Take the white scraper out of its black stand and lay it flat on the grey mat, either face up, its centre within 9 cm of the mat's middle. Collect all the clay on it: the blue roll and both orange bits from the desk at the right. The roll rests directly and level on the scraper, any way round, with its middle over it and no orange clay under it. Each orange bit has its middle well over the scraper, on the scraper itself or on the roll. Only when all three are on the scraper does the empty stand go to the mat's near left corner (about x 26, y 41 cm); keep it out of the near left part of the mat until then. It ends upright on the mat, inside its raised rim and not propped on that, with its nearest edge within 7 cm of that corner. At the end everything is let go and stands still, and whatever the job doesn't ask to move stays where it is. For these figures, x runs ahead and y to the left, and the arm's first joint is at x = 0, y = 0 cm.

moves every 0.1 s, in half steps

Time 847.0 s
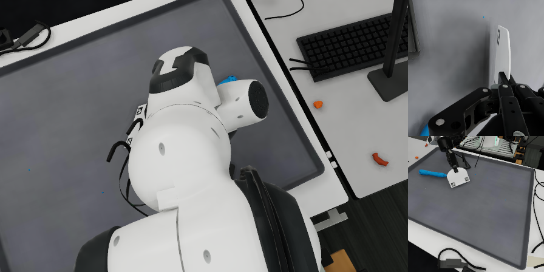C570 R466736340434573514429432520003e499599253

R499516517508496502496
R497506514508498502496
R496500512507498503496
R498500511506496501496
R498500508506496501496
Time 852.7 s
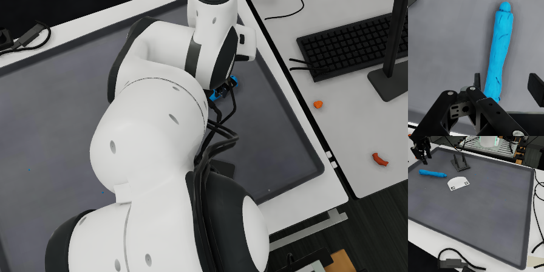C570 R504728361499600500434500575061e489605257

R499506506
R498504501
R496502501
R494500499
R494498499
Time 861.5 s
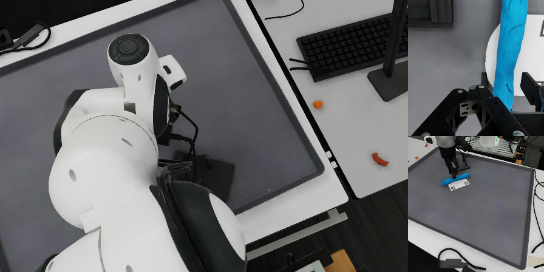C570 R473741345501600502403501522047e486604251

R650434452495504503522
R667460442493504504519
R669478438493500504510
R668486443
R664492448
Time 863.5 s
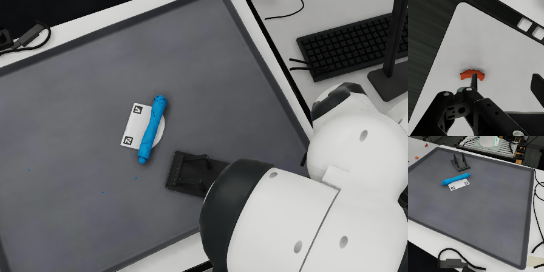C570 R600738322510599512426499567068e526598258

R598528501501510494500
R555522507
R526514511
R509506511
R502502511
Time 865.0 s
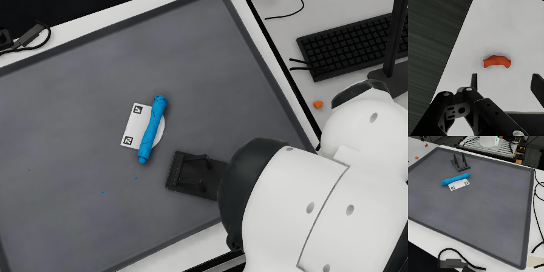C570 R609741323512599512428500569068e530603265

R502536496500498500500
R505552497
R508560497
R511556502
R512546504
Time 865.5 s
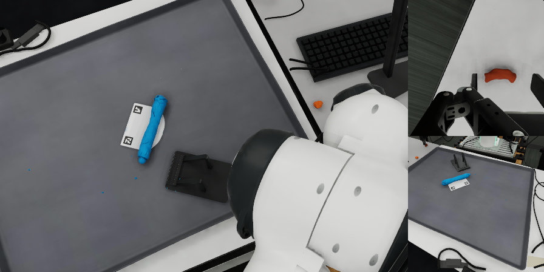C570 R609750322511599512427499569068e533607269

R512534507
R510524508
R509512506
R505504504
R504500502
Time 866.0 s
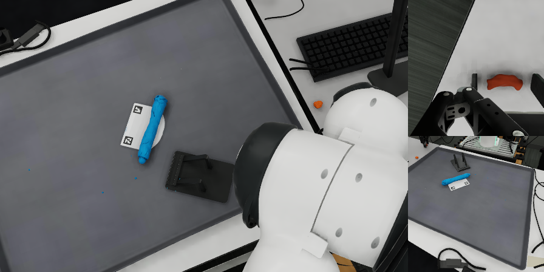C570 R610754323511599512427500568068e535610272

R504498502
R503498501
R503498501
R503498501502500499460
R500498500502500499460
R500498500500500500460
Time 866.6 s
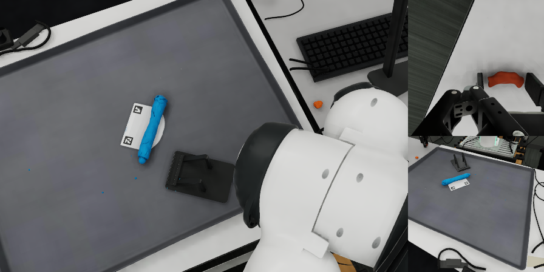C570 R611754323512598513427500569051e535610272

R496498498500500500460
R494502494498500501460
R493504493498500501462
R493504493498500501464
R493504493498500501464
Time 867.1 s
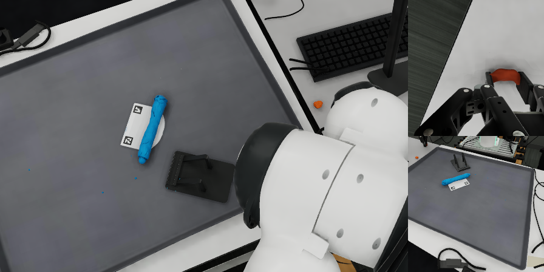C570 R611753324513598513427500568036e534609271

R493504493498500501464
R493504493
R493504493
R493504493
R493504493
R493504493
R493504493
R493504493
R493504493
R493478493
R493452493
R464418500498488501490
R436386511501478502490
R384390527505468504490
R344406532506464506490
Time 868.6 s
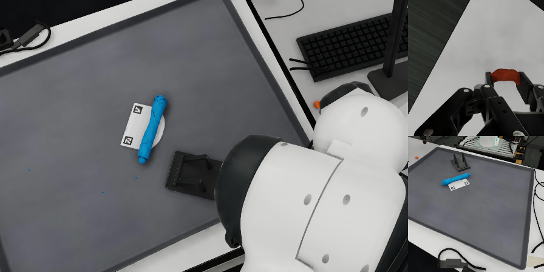C570 R603744325513599511418504558036e529603265

R318430532505458508490
R313446528504454507490
R319454529505448504490
R327456531507444503490
R331456533508438502490
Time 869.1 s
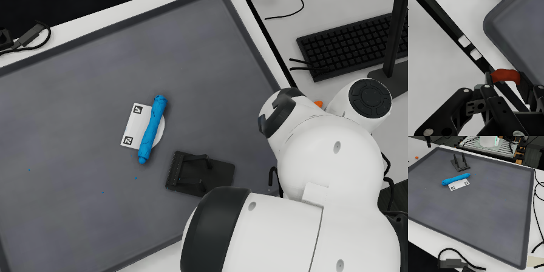C570 R568739330505599513404501526036e522595252

R331456538508432502490
R334458539510426501490
R338458541508422502490
R343460540508418502490
R345460541508418502490
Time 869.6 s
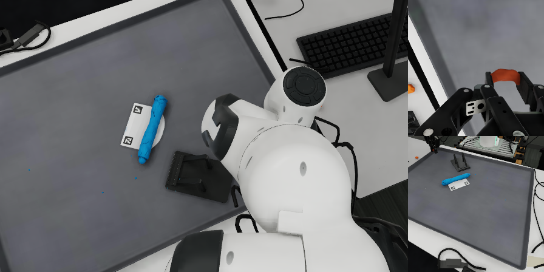C570 R535736336497599515402500478036e519592246

R343462540506418501490
R339462542504418502490
R335460547502420503490
R333460551502422503490
R332464554502426503490
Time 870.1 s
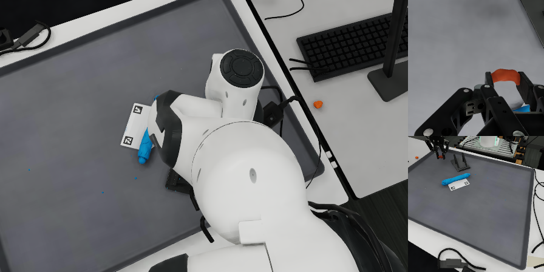C570 R503732340489599512427500432036e514592245

R332472557502430503490
R331484560501438502490
R331492562501442502490
R331510562500450500490
R332526564500454500490
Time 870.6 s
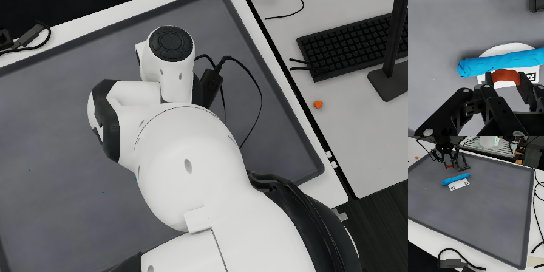C570 R471730345484599507459500409036e505596250

R379558557500462500490
R423584550500468500490
R468588542500478500490
R490578543503486501490
R497554543504492502490
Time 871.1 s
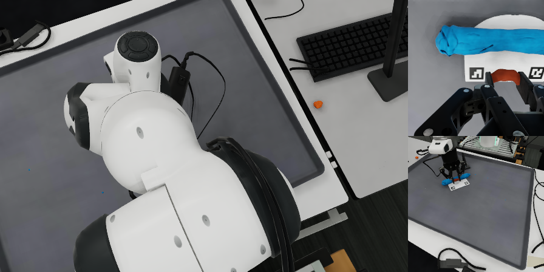C570 R459745347485599501477498403036e497604261

R496534541505496504490
R492516539505500504490
R492508536508502505490
R491500534507502503490
R493496533507502503490
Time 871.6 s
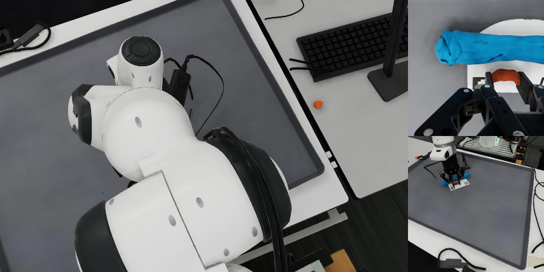C570 R459750348484599501478498402036e496608264

R495494532507502503490
R495494532507502503490
R494494530507502503490
R495494529
R496494527
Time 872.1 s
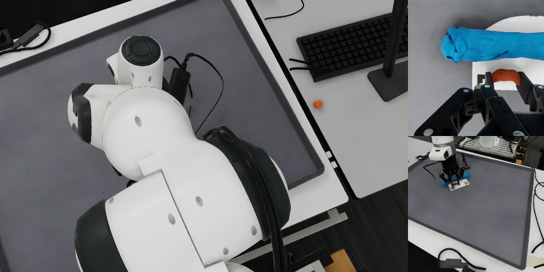C570 R458749350484599503477500403036e496608265

R498496518
R498498511501500502521
R498500504500500500521
R499500498500500500521
R501500497500500500515
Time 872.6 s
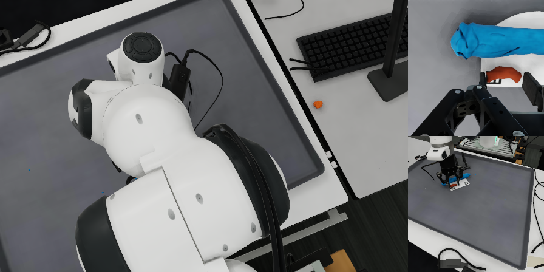C570 R458749352483598504477500403053e496608266

R501500497500500500507
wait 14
R502472499
R502446499
R536408500500512500500
R572378501497524499500
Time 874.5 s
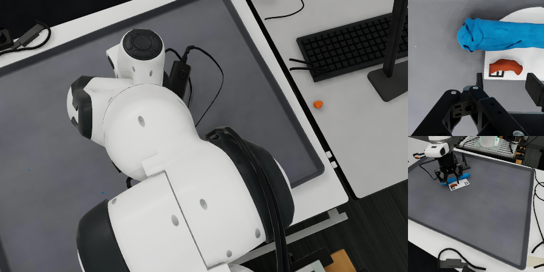C570 R459744354482598507475502403056e497606264

R625386495494538499492
R660404489493548497492
R678440484493558497493
R683470481492566498500
R677492483492574498500
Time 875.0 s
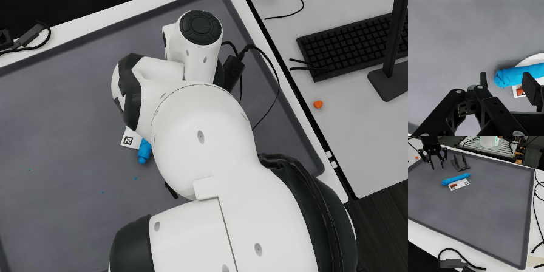C570 R488731356485598511446501416048e507598256

R672502489494578499500
R664506496497582499500
R658506500497586499500
R655506504498586501500
R655506507500588500500
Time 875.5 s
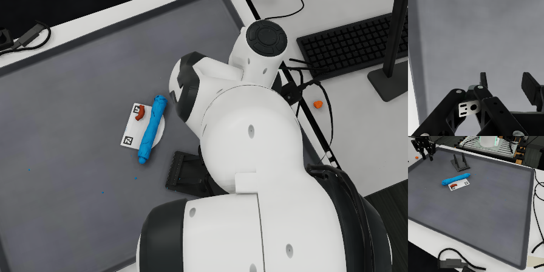C570 R521733356492598515412500453048e514597256

R662510511500586500500
R666516514500584500500
R671522518500576500500
R673524524499570498500
R668528531499558498500
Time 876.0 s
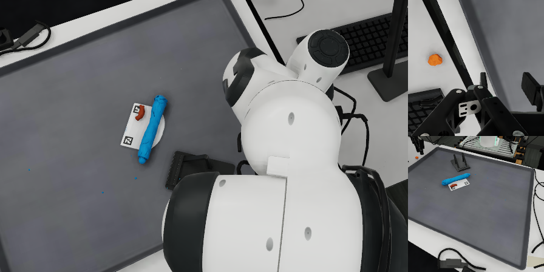C570 R553736356499598518400499498048e519600260

R662530533499552498500
R627532534497540499500
R597532532497530499500
R552524528496518501500
R521514525497512502500
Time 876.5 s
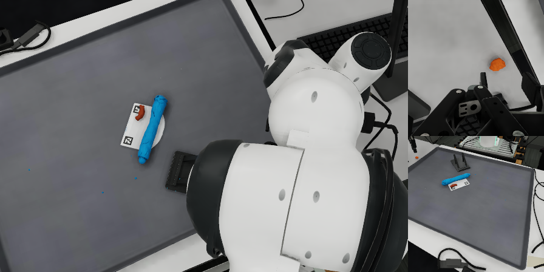C570 R574741358504598518402501518048e523606268

R501506521497508502500
R495500518498506504500
R493498514498506504500
R494498513498504504500
R495500510
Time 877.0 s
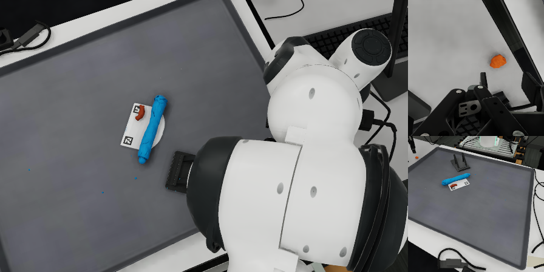C570 R574741360504598518402500520048e523607270

R497502507
R499504503
hold
hold
hold
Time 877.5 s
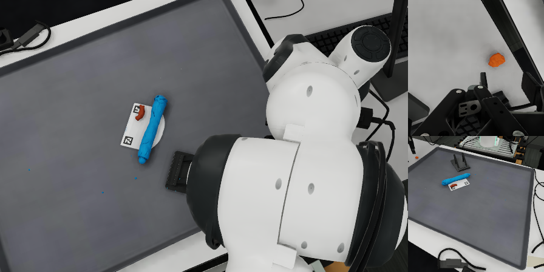C570 R574742361503598517402500521048e523608271

hold
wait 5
R502510496500510500500
R503524493499518498500
R504540495499526498500
R505552497499530498500
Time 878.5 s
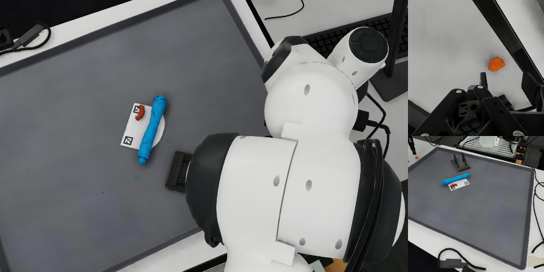C570 R574744360504599516404499528048e522609272

R509558503501524497500
R514558510502516496500
R514548515504508495500
R511540517505506497500
R510526515503504498500
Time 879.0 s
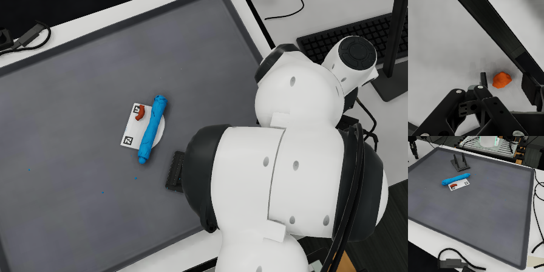C570 R574752359506599514406500535048e521613277

R509516513
R509508511
R508506509
R507504507
R506506506
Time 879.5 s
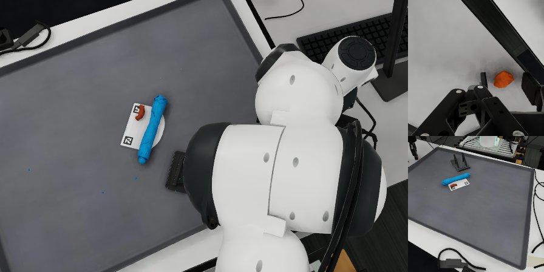C570 R575753361506599515407500536048e522615278

R503504505504500499460
R501504502502500499460
R500502500502498499460
R499500498500498500463
R498502497500498500473
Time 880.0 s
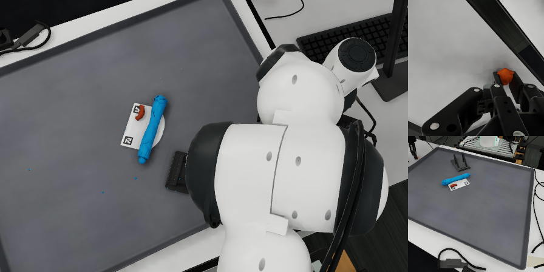C570 R575753361507598516407500537017e522615278

R497502495498498501482
R497502495498498501483
R497502495498498501483
R497502495498498501483
R497502495
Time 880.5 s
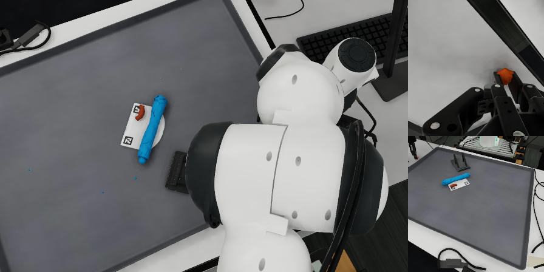C570 R575753362507598516407500537017e522615278

R497502495
R497502495
R497502495
R497502495
R497502495
R497502495
R497502495
R494476494
R491448494
R450416485500488500490
R411384481502478499490
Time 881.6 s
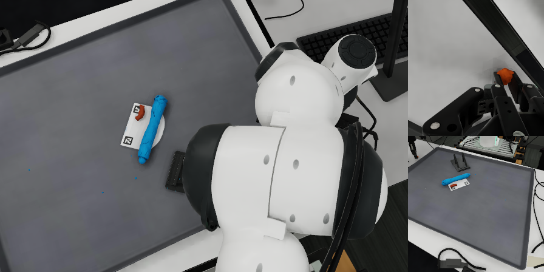C570 R573750361506599515405501533017e521612275

R366378473502468499490
R336384461503462501490
R324404452504456502490
R322420446504450502490
R328432447504444502490
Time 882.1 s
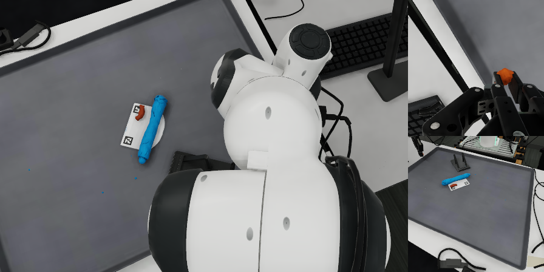C570 R542737356501599515400500504017e514600260

R330438451506436501490
R330442455506428501490
R331442457507422500490
R331442460507418500490
R332442461506416501490
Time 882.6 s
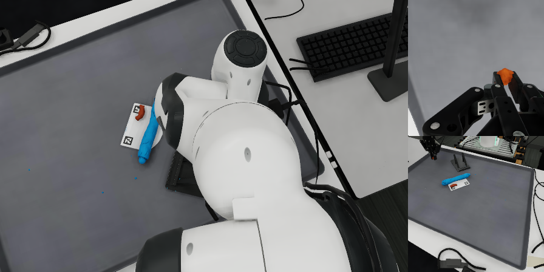C570 R508731348493599513410499457017e513594249

R333444463506420501490
R334448465506422501490
R335460466507430500490
R335472469507434500490
R342504474504442499490
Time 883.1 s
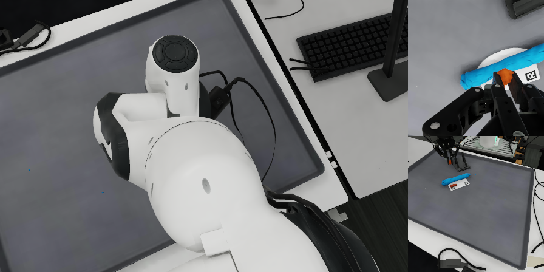C570 R474727339486599509439498420017e509593245

R348532482504448499490
R385568496504458499490
R417596511504466499490
R456596528507478500490
R479584537507486500490
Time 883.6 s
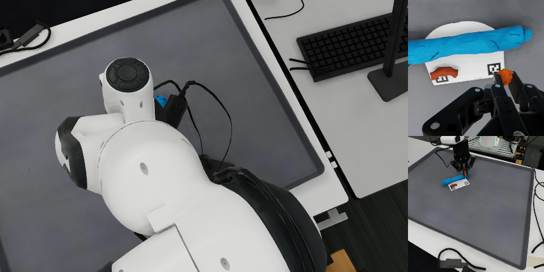C570 R456741332485599503462497408017e500598251

R491560541508494502490
R494538542508498502490
R495518539509500503490
R492508536509502503490
R491498534509502503490
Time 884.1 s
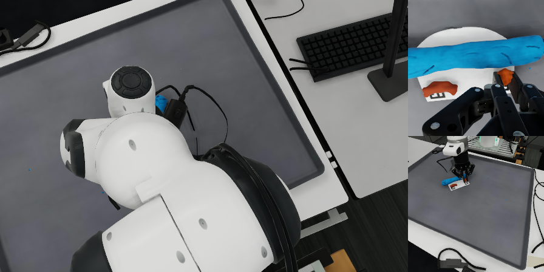C570 R456749333485599502464497407017e497602258

R493494533509502503490
R493492533508502502490
R495492532508502502490
R495492532508504502490
R495492532508504502490
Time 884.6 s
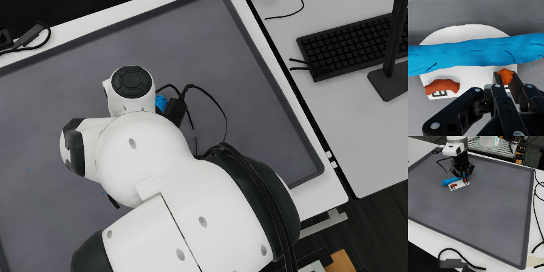C570 R456749334484599503464498407017e497603258

R496494527508502502490
R496496517
R498498508503502501521
R498498501500502500521
R497498499500502500521
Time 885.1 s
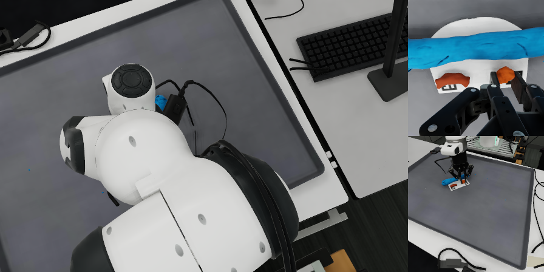C570 R455749337484598506464500407028e497603259

R499498498500502500514
R499500498500500500505
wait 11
R502472499
R503446498
R521396489498498497500
